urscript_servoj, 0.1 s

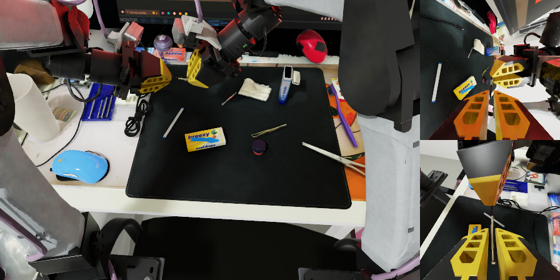R joints 26 122 102 -57 -48 -75, 352 86 142, -19 73 -66, 96 28 3, 10. L joints 12 97 62 -46 65 2, 335 139 156, 26 -87 -42, -9 -46 89, 7. Camera -81 3 544, 57 8 -81, 8 -100 -4
servoj([0.4483, 2.1256, 1.7739, -0.9991, -0.8314, -1.3173]) # right
rq_move(227) # right
servoj([0.2107, 1.6939, 1.0855, -0.7987, 1.1290, 0.0346]) # left
rq_move(237) # left

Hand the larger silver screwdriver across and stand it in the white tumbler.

servoj([0.4525, 2.1269, 1.7777, -1.0100, -0.8303, -1.3121]) # right
rq_move(179) # right
servoj([0.2130, 1.6926, 1.0843, -0.7979, 1.1245, 0.0447]) # left
rq_move(254) # left
